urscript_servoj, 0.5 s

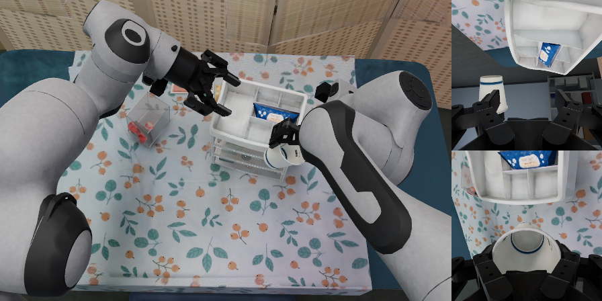R joints 33 -22 -31 -140 19 125 -41, 453 -161 324, 8 45 -89, -16 -87 -46, 67. L joints -11 14 3 -107 -61 103 -107, 565 -29 341, -16 -83 -53, 98 -19 0, 72. Camera 59 -50 1142, 42 2 -91, 8 -100 1
servoj([0.5723, -0.3913, -0.5345, -2.4459, 0.3298, 2.1897, -0.7217]) # right
rq_move(54) # right
servoj([-0.1950, 0.2486, 0.0548, -1.8594, -1.0729, 1.8044, -1.8611]) # left
rq_move(39) # left

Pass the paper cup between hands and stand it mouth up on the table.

servoj([0.5133, -0.3856, -0.4877, -2.6056, 0.2082, 2.3291, -0.6860]) # right
servoj([-0.2370, 0.4265, 0.0889, -1.5680, -0.8364, 1.8369, -2.0248]) # left
rq_move(151) # left
